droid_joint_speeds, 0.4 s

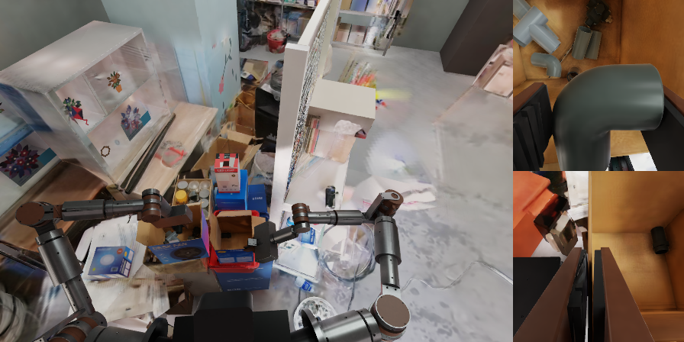R joints -11 57 12 -113 80 52 2, 326 -42 427, 5 71 -70, 100 -2 4, 3. L joints -38 56 28 -112 -115 67 -84, 423 240 472, 8 -10 -99, 8 -99 10, 45. Camera -72 -57 1453, 62 -4 -78, -6 -100 0

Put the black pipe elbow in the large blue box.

[0.00, 0.00, 0.00, 0.00, 0.00, 0.00, 0.00, 1.00, 0.43, 0.03, 0.31, -0.19, 0.65, -0.49, -0.31, 1.00]
